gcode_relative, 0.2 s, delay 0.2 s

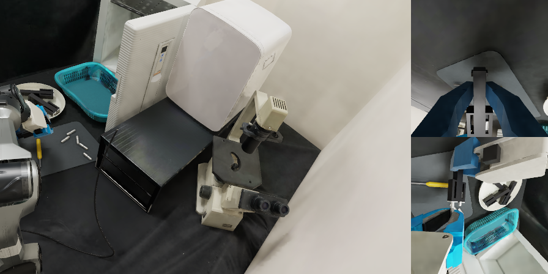R 284 35 111, 48 29 -83, 26 86 45, 7. L 217 97 52, 18 -51 -84, 69 68 -27, 15. Camera -108 -560 879, 71 23 -67, 57 -75 35

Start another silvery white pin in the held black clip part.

T1 G91 G1 X-0.1 Y0.4 Z-0.1 A0.0 B0.0 C0.0 S2.0
T2 G91 G1 X0.0 Y0.0 Z0.0 A0.0 B0.0 C0.0 S10.0
